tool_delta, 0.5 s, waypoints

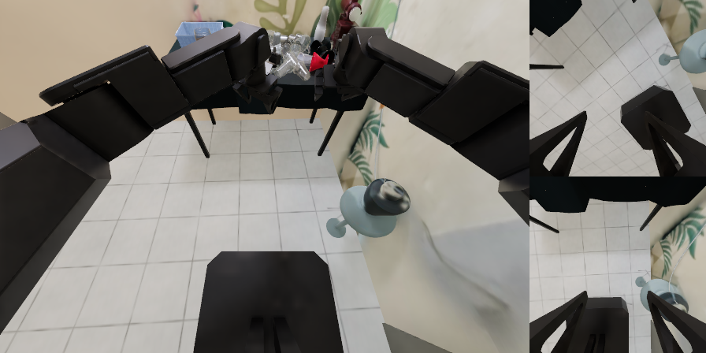R 213 303 477, 2 93 37, 100 -2 -1, 85. L -13 314 449, 10 98 14, 81 0 -59, 84. Base. Camera 454, 1 86 51, 100 -1 0

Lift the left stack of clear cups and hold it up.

R496496503501499500501 L502506499500499502499 B500500500
